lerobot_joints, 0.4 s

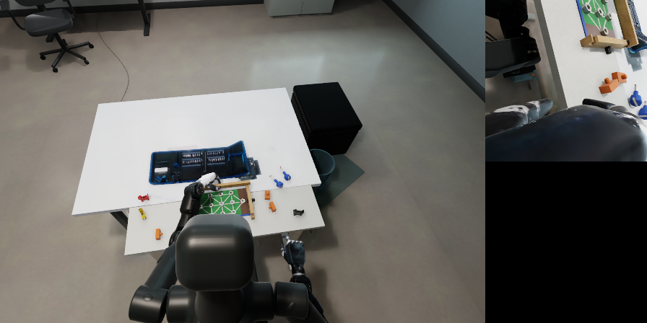R joints 28 -35 17 -36 -46 23 -13, 267 -260 80, 63 49 -60, 74 -16 65, 31, tips -33 86 168, -36 139 179, -33 94 115, -52 94 112, -70 99 108. L joints -49 1 2 36 60 11 -43, 581 31 50, -2 -64 -77, 100 -1 -2, 12, tips 4 94 163, 5 133 174, 14 99 111, 32 102 111, 50 107 111. Camera -87 -48 1237, 57 -3 -82, -3 -100 2
{"right_j1.pos": 28.0, "right_j2.pos": -34.6, "right_j3.pos": 17.3, "right_j4.pos": -36.1, "right_j5.pos": -46.4, "right_j6.pos": 23.3, "right_j7.pos": -13.2, "right_grip.pos": 36, "right_thumb_x.pos": -33.2, "right_thumb_y.pos": 85.8, "right_thumb_z.pos": 167.9, "right_index_x.pos": -36.2, "right_index_y.pos": 139.4, "right_index_z.pos": 178.8, "right_middle_x.pos": -33.2, "right_middle_y.pos": 93.8, "right_middle_z.pos": 115.3, "right_ring_x.pos": -51.8, "right_ring_y.pos": 94.4, "right_ring_z.pos": 112.5, "right_little_x.pos": -70.1, "right_little_y.pos": 98.6, "right_little_z.pos": 108.5, "left_j1.pos": -48.9, "left_j2.pos": 0.6, "left_j3.pos": 2.1, "left_j4.pos": 35.5, "left_j5.pos": 60.5, "left_j6.pos": 11.0, "left_j7.pos": -42.9, "left_grip.pos": 14, "left_thumb_x.pos": 3.5, "left_thumb_y.pos": 93.7, "left_thumb_z.pos": 162.7, "left_index_x.pos": 5.4, "left_index_y.pos": 132.9, "left_index_z.pos": 173.9, "left_middle_x.pos": 13.5, "left_middle_y.pos": 99.0, "left_middle_z.pos": 111.3, "left_ring_x.pos": 32.1, "left_ring_y.pos": 102.4, "left_ring_z.pos": 110.9, "left_little_x.pos": 49.6, "left_little_y.pos": 107.0, "left_little_z.pos": 110.6}

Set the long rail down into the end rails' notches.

{"right_j1.pos": 28.0, "right_j2.pos": -34.6, "right_j3.pos": 17.3, "right_j4.pos": -36.1, "right_j5.pos": -46.4, "right_j6.pos": 23.3, "right_j7.pos": -13.2, "right_grip.pos": 42, "right_thumb_x.pos": -33.2, "right_thumb_y.pos": 86.3, "right_thumb_z.pos": 167.8, "right_index_x.pos": -36.1, "right_index_y.pos": 138.5, "right_index_z.pos": 178.7, "right_middle_x.pos": -33.2, "right_middle_y.pos": 93.8, "right_middle_z.pos": 115.3, "right_ring_x.pos": -51.8, "right_ring_y.pos": 94.4, "right_ring_z.pos": 112.5, "right_little_x.pos": -70.1, "right_little_y.pos": 98.6, "right_little_z.pos": 108.5, "left_j1.pos": -48.2, "left_j2.pos": 0.4, "left_j3.pos": 2.5, "left_j4.pos": 37.5, "left_j5.pos": 60.2, "left_j6.pos": 9.5, "left_j7.pos": -40.3, "left_grip.pos": 5, "left_thumb_x.pos": 3.6, "left_thumb_y.pos": 93.7, "left_thumb_z.pos": 162.7, "left_index_x.pos": 5.4, "left_index_y.pos": 132.8, "left_index_z.pos": 173.9, "left_middle_x.pos": 13.5, "left_middle_y.pos": 99.0, "left_middle_z.pos": 111.3, "left_ring_x.pos": 32.1, "left_ring_y.pos": 102.4, "left_ring_z.pos": 110.9, "left_little_x.pos": 49.5, "left_little_y.pos": 107.0, "left_little_z.pos": 110.5}
